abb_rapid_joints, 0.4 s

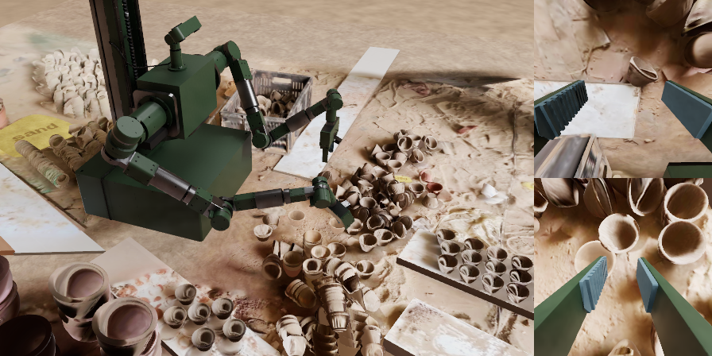R joints 145 -102 -103 -45 23 79 -34, 637 8 86, 26 43 -86, 79 -61 -6, 34. L joints -123 -114 73 -101 36 124 26, 475 395 128, 0 0 -100, -2 -100 0, 86. Camera 873 -1470 1294, -28 78 -56, 94 34 0
T_ROB_R: MoveAbsJ [145.5,-102.5,-102.7,-45.4,23.2,78.7,-33.5], vmax, fine, tool0;
T_ROB_R: g_MoveTo 34.2;
T_ROB_L: MoveAbsJ [-122.9,-114.2,72.7,-100.7,35.7,123.5,25.6], vmax, fine, tool0;
T_ROB_L: g_MoveTo 85.8;

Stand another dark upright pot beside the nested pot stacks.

T_ROB_R: MoveAbsJ [145.6,-105.2,-98.6,-43.5,16.2,75.7,-9.0], vmax, fine, tool0;
T_ROB_R: g_MoveTo 33.5;
T_ROB_L: MoveAbsJ [-122.6,-114.5,72.9,-100.9,35.9,123.4,25.5], vmax, fine, tool0;
